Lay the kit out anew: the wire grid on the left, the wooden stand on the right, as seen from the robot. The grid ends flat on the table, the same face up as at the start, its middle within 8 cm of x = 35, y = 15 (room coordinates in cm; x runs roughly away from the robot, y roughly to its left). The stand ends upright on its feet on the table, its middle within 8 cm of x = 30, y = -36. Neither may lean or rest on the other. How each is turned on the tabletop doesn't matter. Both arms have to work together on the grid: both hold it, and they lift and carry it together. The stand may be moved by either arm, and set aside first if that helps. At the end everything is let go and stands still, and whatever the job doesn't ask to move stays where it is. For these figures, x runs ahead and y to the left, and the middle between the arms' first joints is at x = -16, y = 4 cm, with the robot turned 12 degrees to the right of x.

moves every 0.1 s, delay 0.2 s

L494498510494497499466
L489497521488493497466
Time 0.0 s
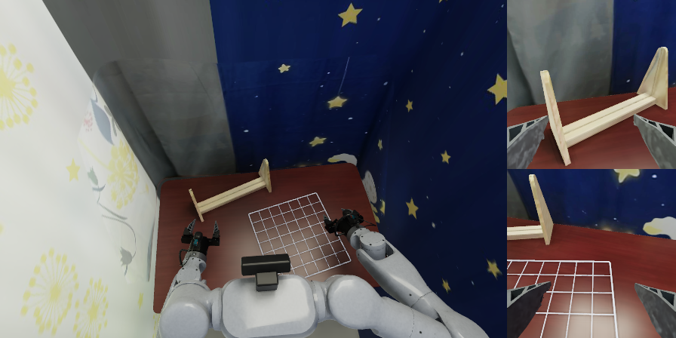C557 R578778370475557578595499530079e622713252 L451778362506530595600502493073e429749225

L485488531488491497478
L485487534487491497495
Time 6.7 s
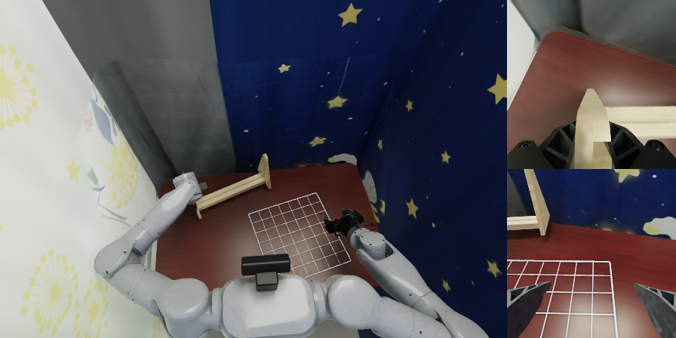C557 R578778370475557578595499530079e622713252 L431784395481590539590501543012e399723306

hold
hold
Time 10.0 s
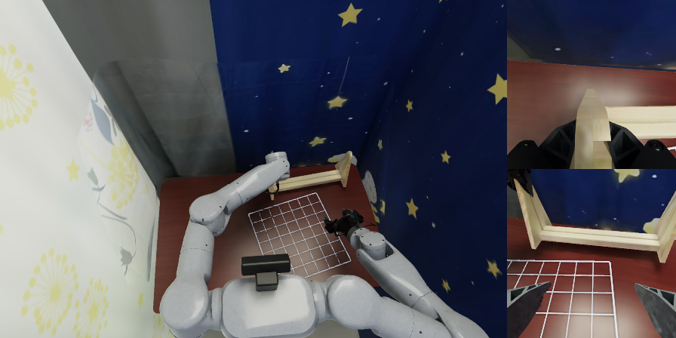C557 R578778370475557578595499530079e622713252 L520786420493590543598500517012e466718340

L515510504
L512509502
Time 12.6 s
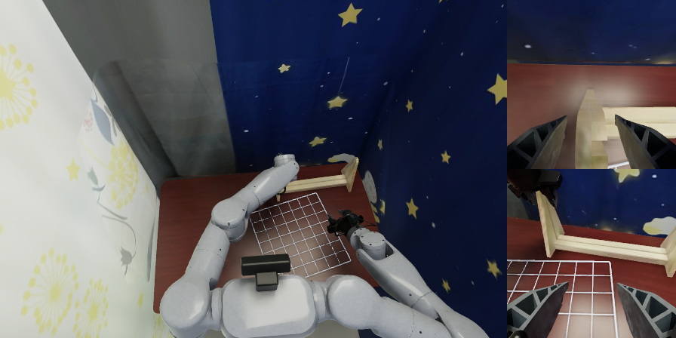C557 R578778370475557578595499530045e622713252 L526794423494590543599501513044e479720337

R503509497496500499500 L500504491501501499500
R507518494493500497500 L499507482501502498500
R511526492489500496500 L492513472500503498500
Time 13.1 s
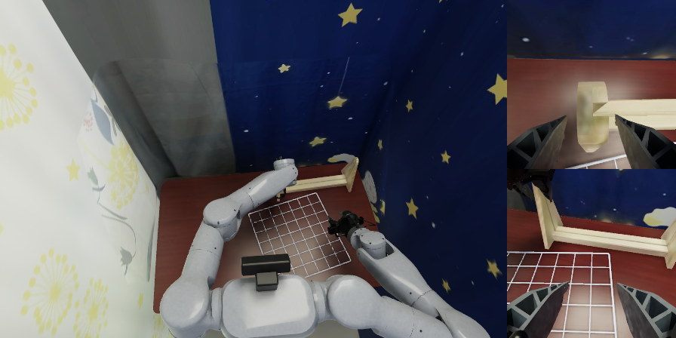C557 R581785367478567571595499531045e623712256 L526796415497589545599498511044e466724339

R511528491486499495500 L483517468
R511527490486500495500 L481517470497499499500
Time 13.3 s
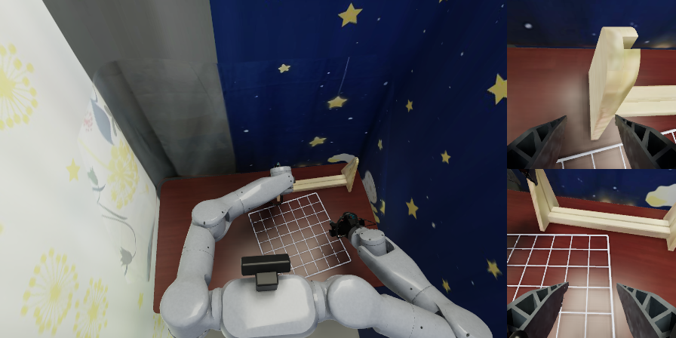C557 R582790366479573565595499531045e624711258 L524798410499589545599496510044e460725339

R511525491486500495500 L481517470495498499500
R510523491487499495500 L479516471494496500500
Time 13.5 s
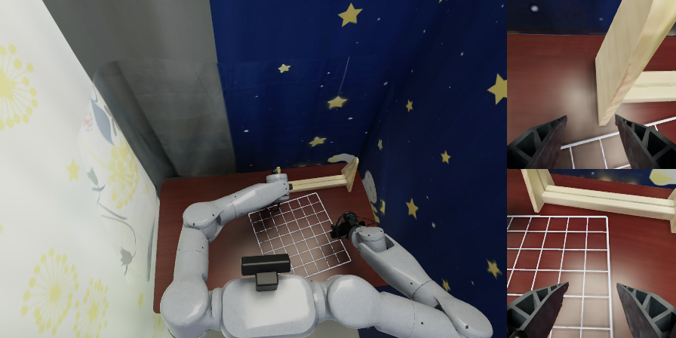C557 R585797363483582555595499531045e625710263 L519802403500590543599495510044e452728337

R510522492487499495500 L480516471494495500500
R510521491487500496500 L480516472494494500500e481512491
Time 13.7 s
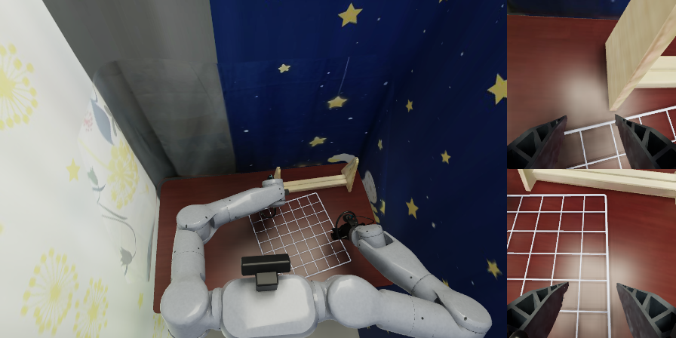C557 R588802361485587547595499531045e626709268 L515805397498592540599496514044e448730336

R510520492488499496500 L479516472493494500500
R510519492488499496500 L479517471493494500500
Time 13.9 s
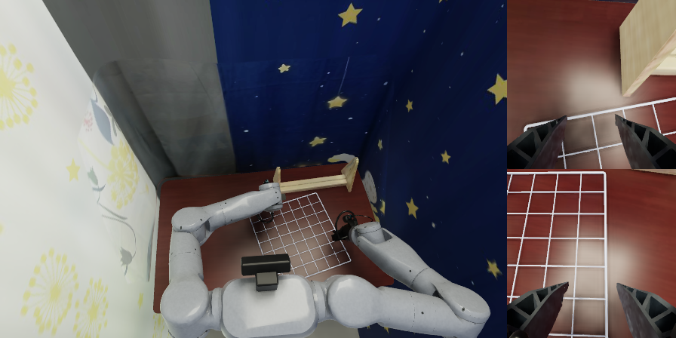C557 R589805359487590541595500531045e627708271 L512807393497593537598496517044e445731335

R510519492488499496500 L479517472494494500500
R506511496493500497500 L487511483496497500500
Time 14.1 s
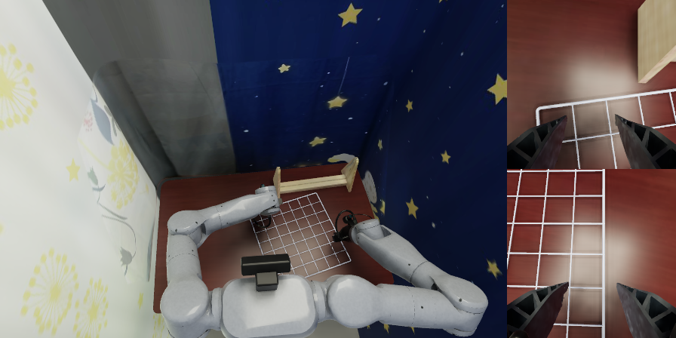C557 R591809357489594533595500531045e627707276 L508810387496595532598497521044e441733333

R505510496494500497500 L489509485497497500500
R505511494493499497500 L488509483497497500500e490495499
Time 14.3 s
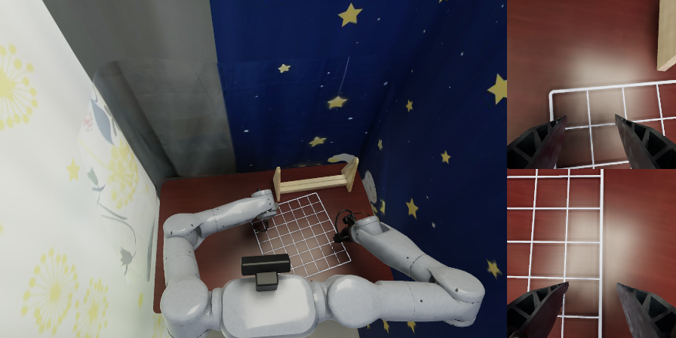C557 R593811356491596527595500531045e627706280 L505812383495595529597498524044e439735332

R506511494493499497500 L487511482496497501500e490493500
R503507497496500499500 L490506492
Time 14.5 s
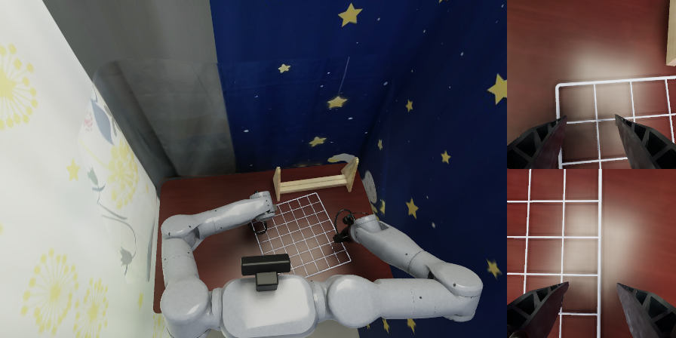C557 R593813355493597523595500531045e627706283 L504814379495596527596497527044e437734331

R503506497497500499500 L493504493498499500500
R503506496496500499500 L493505492498498500500
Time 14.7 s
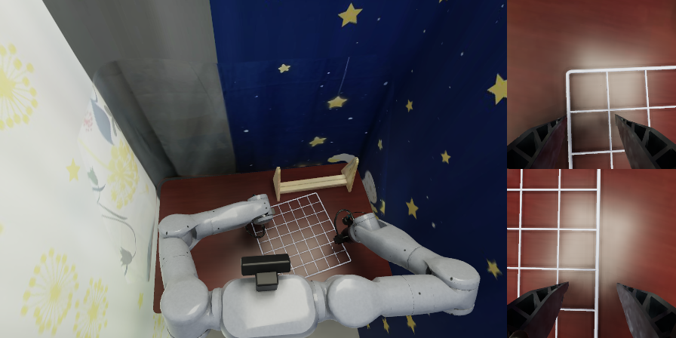C557 R594815355494598520595500532045e627705286 L502815378494597525596499528044e435733331

R503506496496500499500 L492506492
R503505498497500499500 L494505492498499501500e497492502
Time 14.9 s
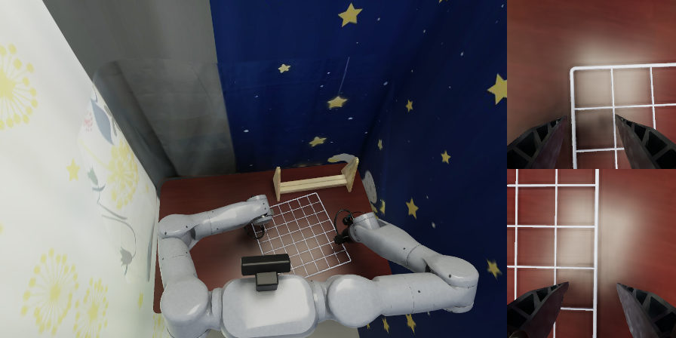C557 R595816354494598517595500531045e626705287 L501816376494597524596499529044e434733331

R502504497 L494505493e498490504
R501503497498499499500 L495502498500499501500
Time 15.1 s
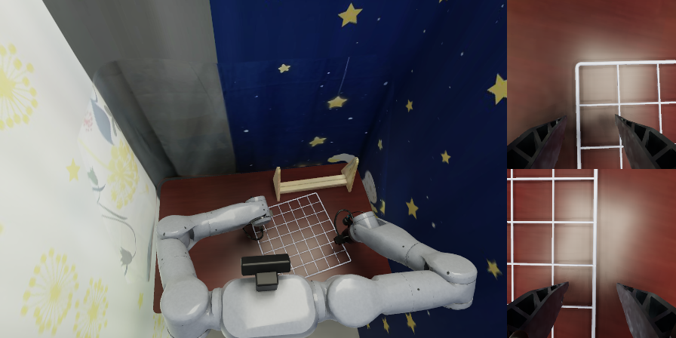C557 R595817354495599515595500531045e626705289 L500817374494597522595499530044e433733331

R501503497 L496503496
R502503498498500499500 L496503496499499500500
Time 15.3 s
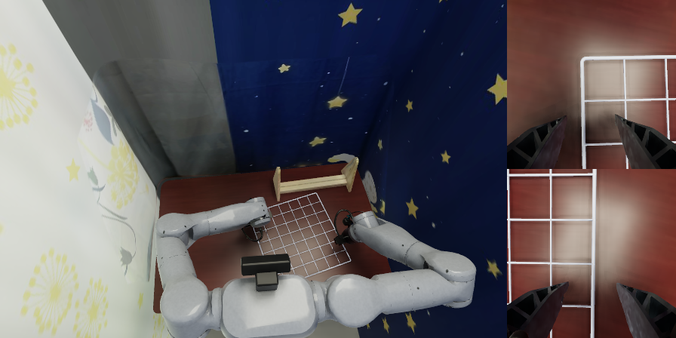C557 R596817353496599514595500532045e626704289 L499818374493597522595500530044e433731331

R502504498497500499500 L495503495
R502503499 L497503497e499492503
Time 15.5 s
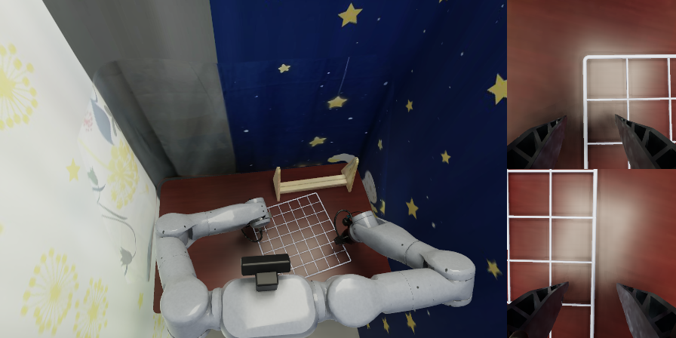C557 R596818353496599513595500532045e626704291 L498818373493597522595500531044e432731331

L499502498e501492504
L498500501
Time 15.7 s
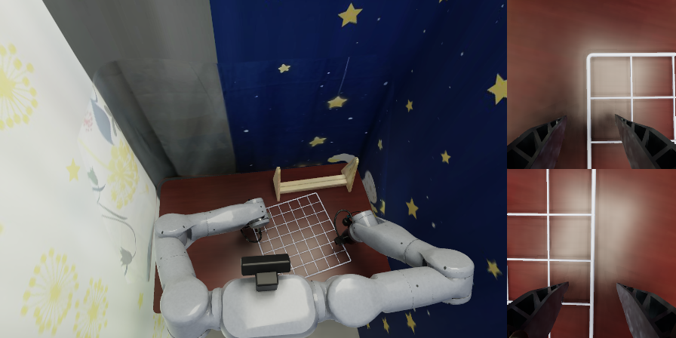C557 R596818353497599512595499532045e626704291 L498819372494598521595500531044e432730331

hold
hold
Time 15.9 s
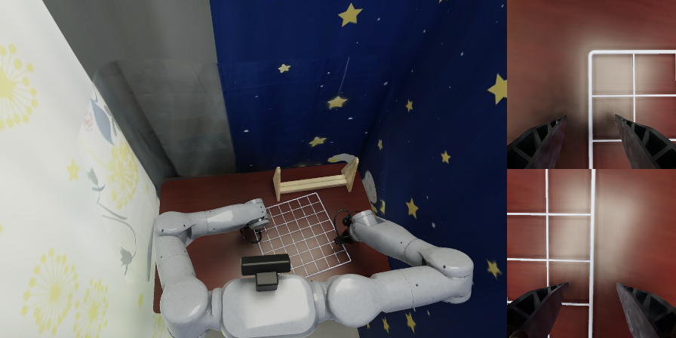C557 R596818353497599512595500532045e626704292 L498818372493597521595500531044e432729332

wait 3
R500502499500500500483 L500502500500499500483
R499504499500500500483 L500504500500499500483
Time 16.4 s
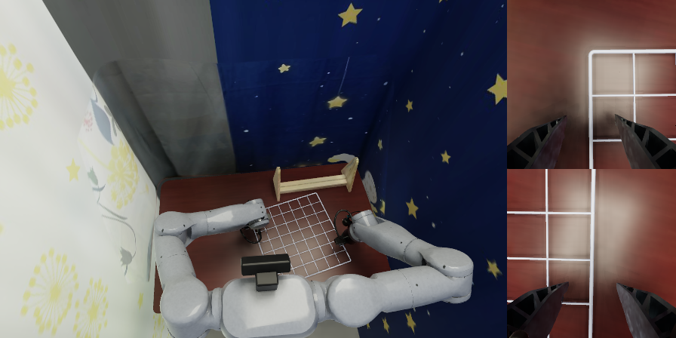C557 R596818353497599511595500532045e626704292 L498819372493597521595500531044e432729332

R499505499500500500490 L501506499500500500490
R500505500 L501507498
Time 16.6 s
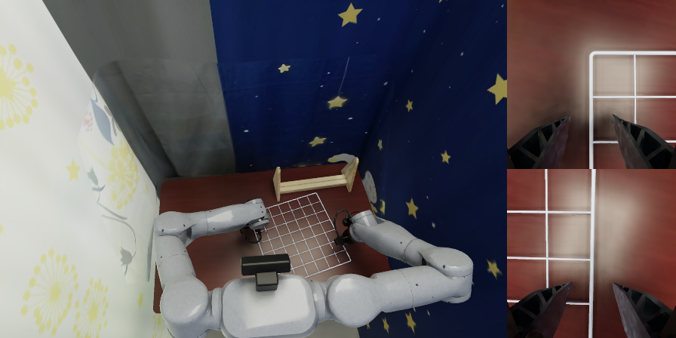C557 R596819352496599511595500532029e626704292 L497819372493597522595500532029e432730332

R501506500 L501507497
R500506499 L500507498e503497503
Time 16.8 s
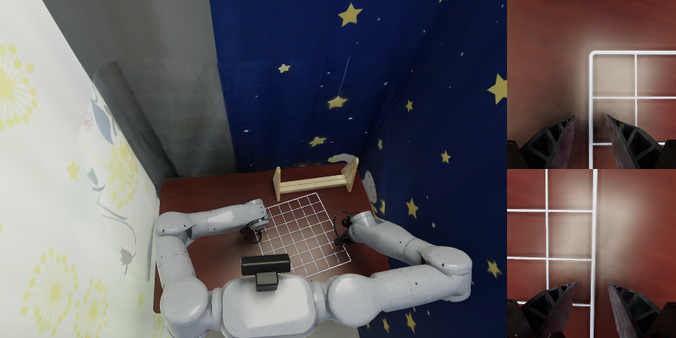C557 R596820352497599511595500532029e625704293 L498820372493597522595500532029e432730332

R499505499 L500507498e504496503
R500504499 L500504500
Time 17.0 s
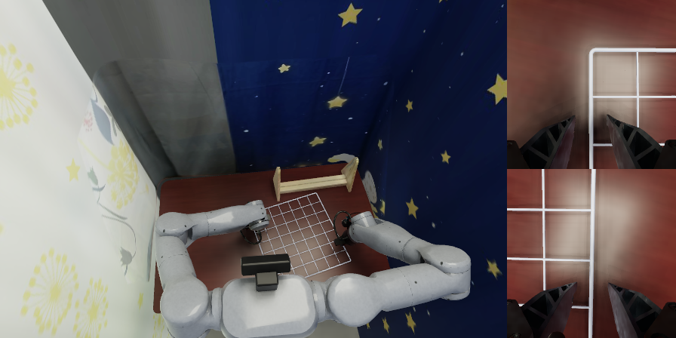C557 R596821352497599511595500532029e625704294 L498822371493597521595500532029e433730332

R500503500 L501503499
R500503500 L501503499
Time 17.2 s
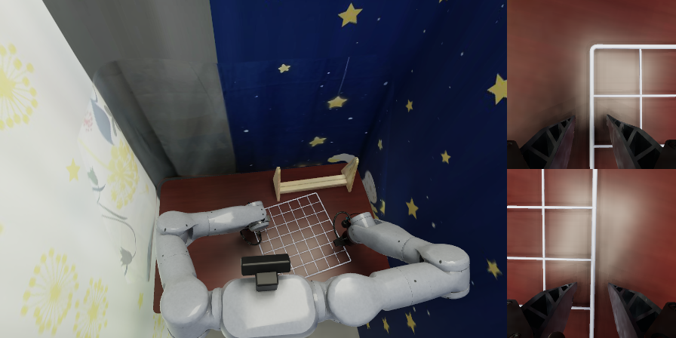C557 R596822352497599511595500532029e625704295 L497823372493597522595500532029e433729332

R500502501 L500503499
R500502500 L500503499
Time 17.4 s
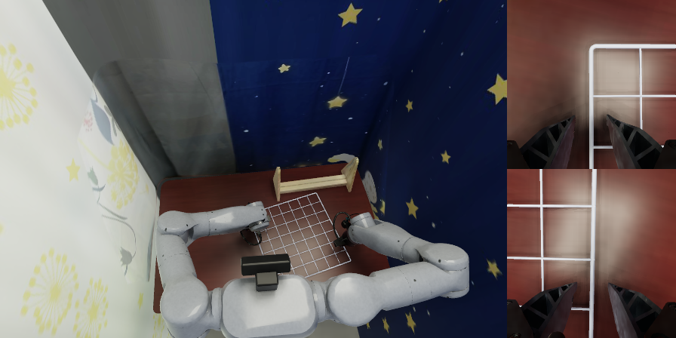C557 R596823352497599511595499532029e625704295 L498823372493597522595500532029e433730332

L501502499
R499502500 L501502499
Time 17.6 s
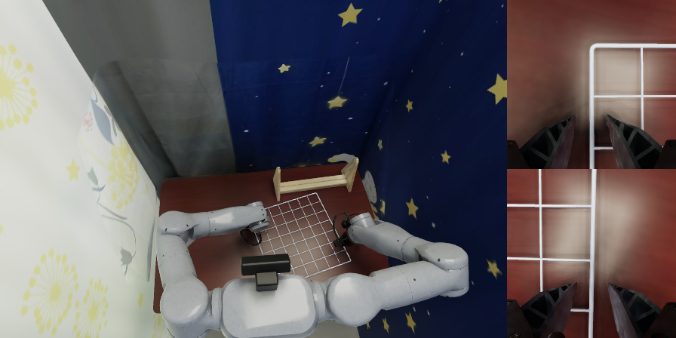C557 R596823352497599511595499532029e625704295 L497823372493597522595500532029e434730332

L501502499
R500501500 L500502499
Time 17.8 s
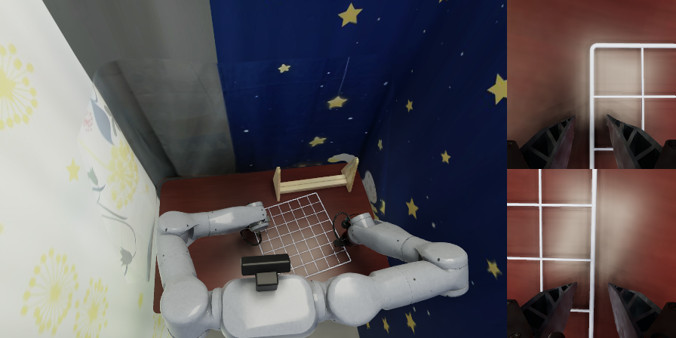C557 R596823352497599511595500532029e625704296 L498824372493597522595500532029e434730332

R501501500 L501502499e503496503
R500502501 L501502499e503496503
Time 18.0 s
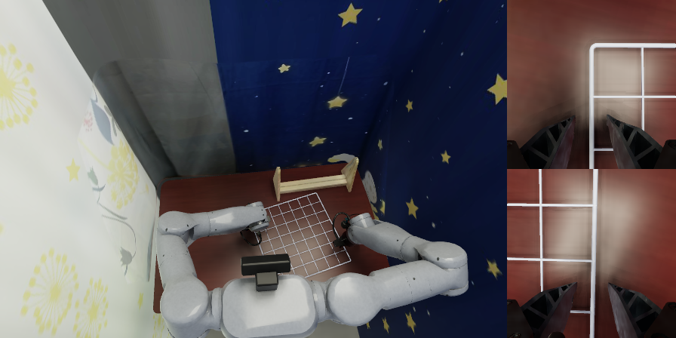C557 R596823352497599511595500532029e625704296 L498824372493597522595500532029e434730333

R500500500 L500500500
R500500500
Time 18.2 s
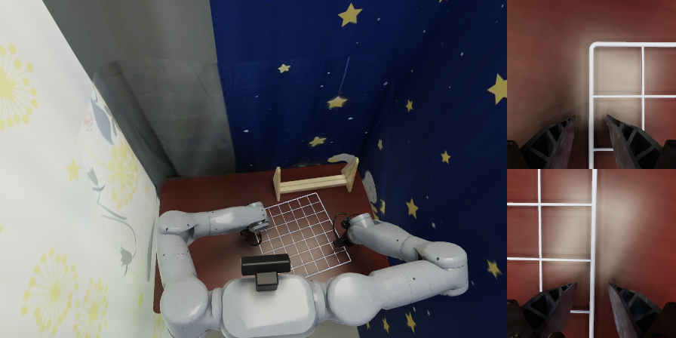C557 R596824352497599511595500532029e625704296 L498824372493597522595500532029e434729333

hold
hold
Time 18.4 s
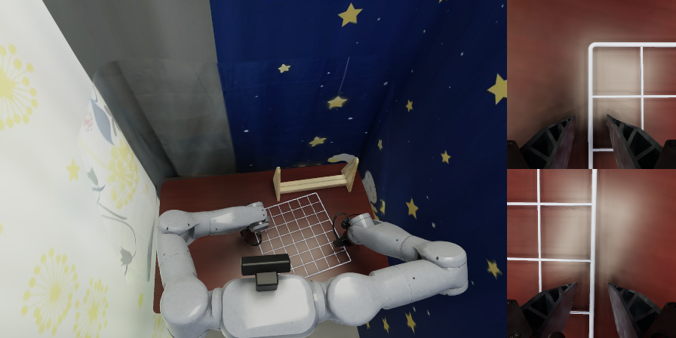C557 R596824352497599511595500532029e625704296 L498824372493597522595500532029e434729333

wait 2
R500501501
hold
R500502500
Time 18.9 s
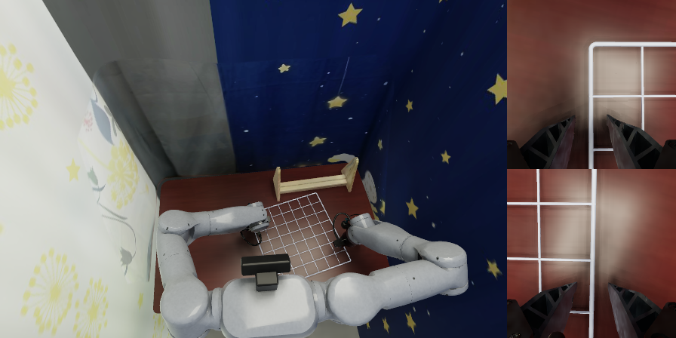C557 R596824352497599511595499532029e624704296 L498824372493597522595500532029e434729333

R500502499
R500500500
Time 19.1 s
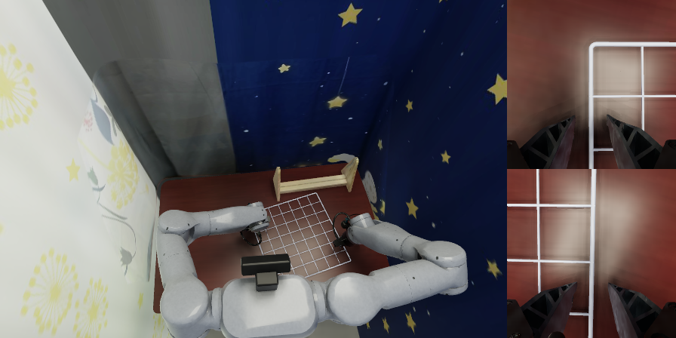C557 R596824352497599512595499532029e624704297 L498824372493597522595500532029e434729333

hold
R500499500
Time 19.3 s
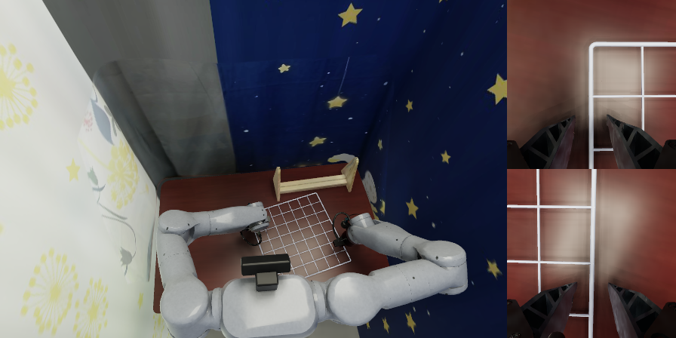C557 R596824352497599512595499532029e624704297 L498824372493597522595500532029e434729333

hold
hold
R500499501501500500471 L500500500500500500471
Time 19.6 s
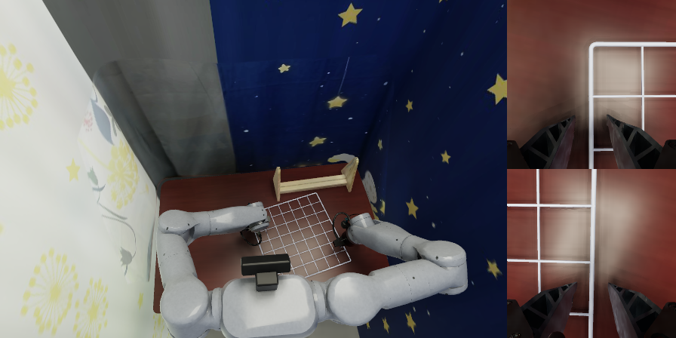C557 R596824352497599511595499532029e624704297 L498824372493597522595500532029e434729333

R500499501501500500471 L500500500500500500471
R500499501500500500484 L501500501500500500484
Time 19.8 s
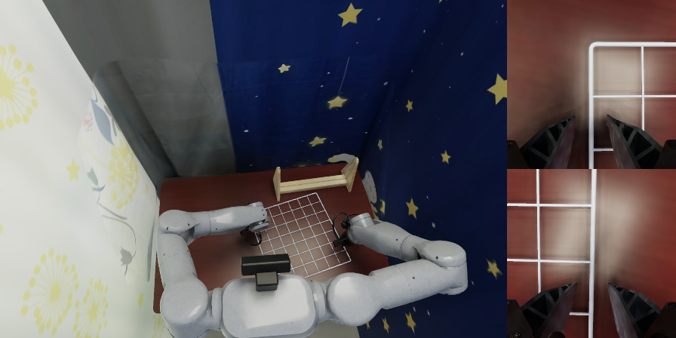C557 R596824352497599511595500532010e624704296 L498824371493597521595500531010e434729333

hold
hold
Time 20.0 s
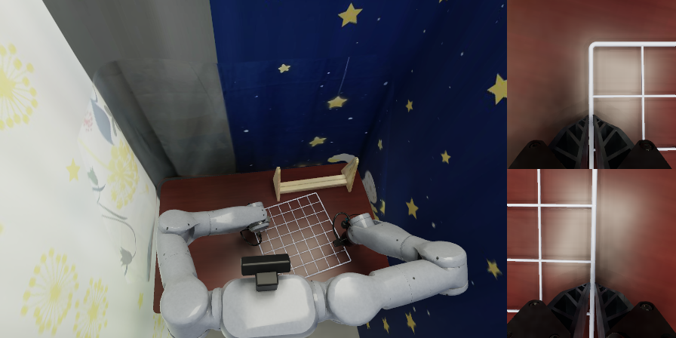C557 R596824352497599511595499532004e624704296 L498824372493597521595500531003e434729333

hold
R500495500 L500495500
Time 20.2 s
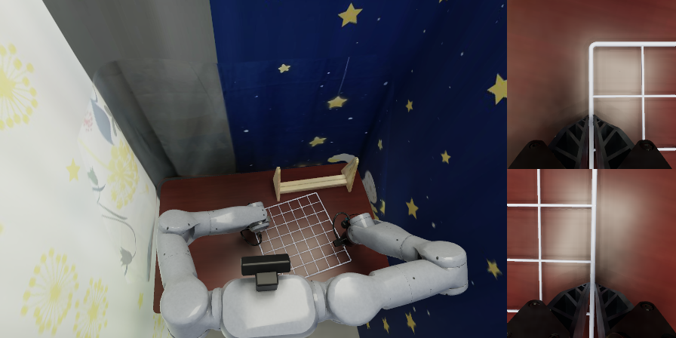C557 R596824352497599511595499532004e625704296 L498824372493597521595500531004e434729333

R500490500 L500490500
R499482501 L500482501
R499477502 L500476502
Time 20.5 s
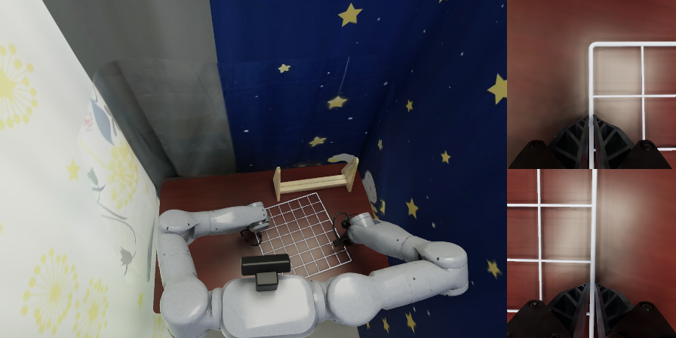C557 R596822352497599511595499532004e625704295 L498823371493598521595500531004e434728333

R500474502 L500472503
R500473502 L500472503
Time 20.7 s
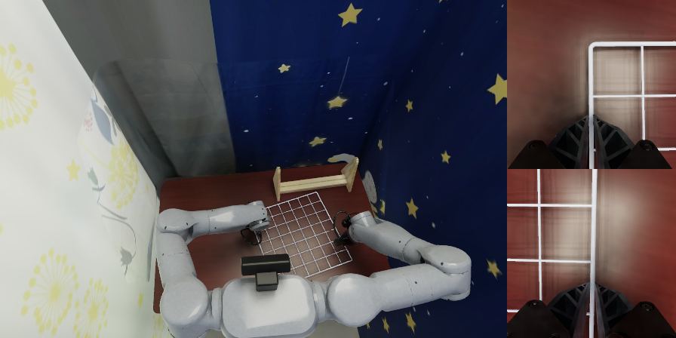C557 R596816352497599510595499533004e626704290 L498817371492598521595501531004e433726334

R500483502 L501482503
R500494502 L500492503
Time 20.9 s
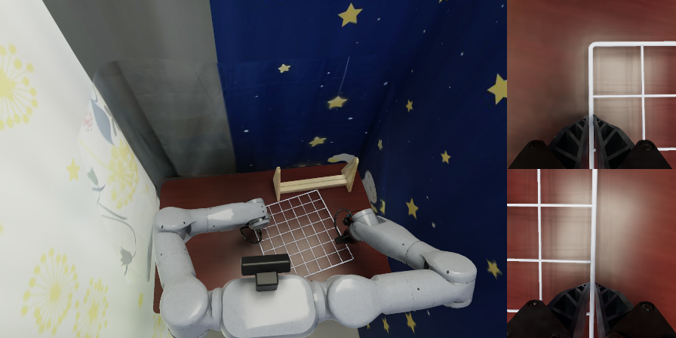C557 R596812352497599511595499532004e627705286 L498813371493598521595500531004e432724334

L500498501
L500498501
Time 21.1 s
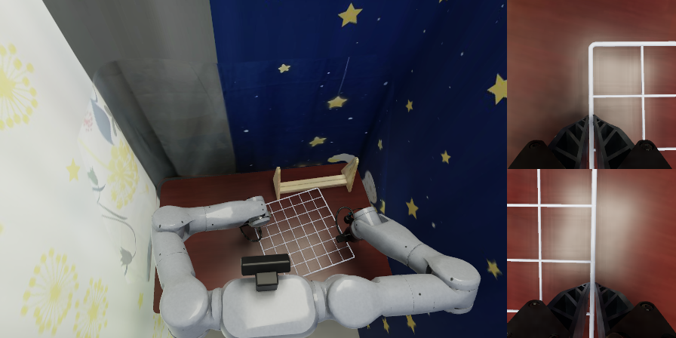C557 R596811352497599511595499532004e627705285 L498812371493597521595500531004e431723334

L500498501
L500498501
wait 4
R490500494500501500497 L491500499500501500497
R480499489500502500497 L482499497500502500497
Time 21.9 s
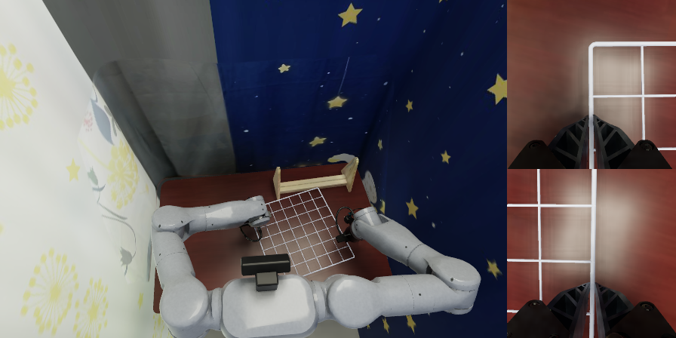C557 R596811352497599512595499532004e627705285 L497812371493597521595500531004e431723334

R472500484500503501497 L475500495500503500497
R469500481500503501497 L472500495500504500497
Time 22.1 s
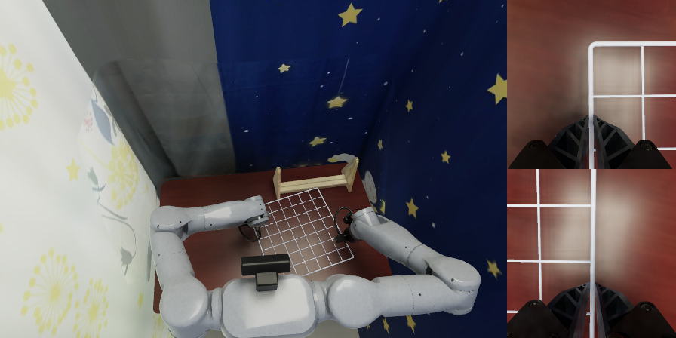C557 R591811350497599512595499530004e627705285 L493811371493597522595500530004e427722332

R467500481499503501497 L471500495500504500497
R467500482499503500497 L471500496500503500497
